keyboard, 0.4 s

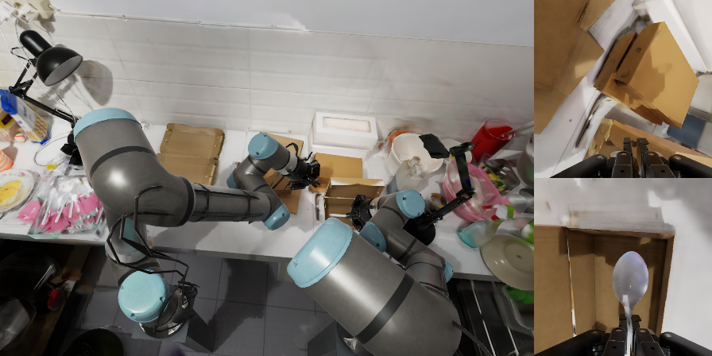R 323 947 499, -24 91 35, -4 35 -94, 7. L 190 860 582, 63 77 12, 69 -62 38, 10. Camera 1015, 2 82 57, 100 -2 0

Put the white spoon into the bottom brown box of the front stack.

R> f18 w13 x7 L> d3 f1 w22 i4 e10 l1 x6
